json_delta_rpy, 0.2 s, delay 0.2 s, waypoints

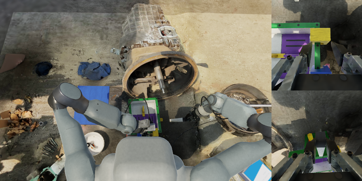R 365 -294 217, -10 43 -90, -99 -1 11, 19. L 277 -66 235, 5 -47 -88, -100 -10 0, 40. Camera 7 17 1583, 38 1 -93, 2 -100 -1

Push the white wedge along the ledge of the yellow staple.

{"right": {"position": {"x": -20.6, "y": 5.5, "z": -17.0}, "rotation": {"roll": 3.5, "pitch": -1.0, "yaw": 0.4}, "grip": 0.00}, "left": {"position": {"x": -0.2, "y": 0.2, "z": -0.1}, "rotation": {"roll": -0.1, "pitch": 0.1, "yaw": 0.2}}}
